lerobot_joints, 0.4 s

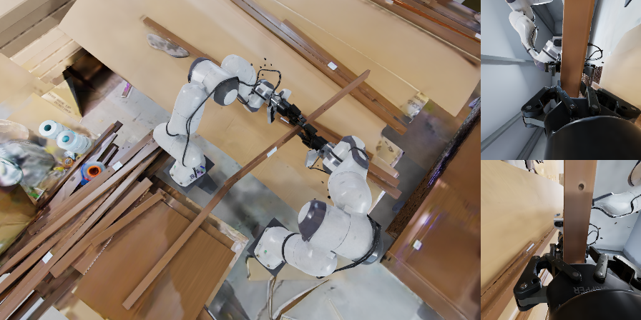R joints 16 4 -3 -141 100 116 -55, 475 -15 581, 16 94 -28, 5 28 96, 84. L joints 3 38 -11 -113 -91 81 59, 508 -20 584, -17 -95 28, -5 -27 -96, 50. Camera -43 -77 1602, 19 16 -97, 66 -75 0
{"right_j1.pos": 16.5, "right_j2.pos": 4.1, "right_j3.pos": -3.5, "right_j4.pos": -140.6, "right_j5.pos": 99.5, "right_j6.pos": 116.1, "right_j7.pos": -54.5, "right_grip.pos": 95, "left_j1.pos": 3.0, "left_j2.pos": 38.3, "left_j3.pos": -11.5, "left_j4.pos": -113.2, "left_j5.pos": -91.3, "left_j6.pos": 80.6, "left_j7.pos": 58.9, "left_grip.pos": 56}

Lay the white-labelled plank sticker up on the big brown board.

{"right_j1.pos": 16.4, "right_j2.pos": 3.0, "right_j3.pos": -3.7, "right_j4.pos": -141.4, "right_j5.pos": 99.3, "right_j6.pos": 115.6, "right_j7.pos": -54.3, "right_grip.pos": 95, "left_j1.pos": 3.0, "left_j2.pos": 38.3, "left_j3.pos": -11.5, "left_j4.pos": -113.2, "left_j5.pos": -91.3, "left_j6.pos": 80.6, "left_j7.pos": 58.9, "left_grip.pos": 12}
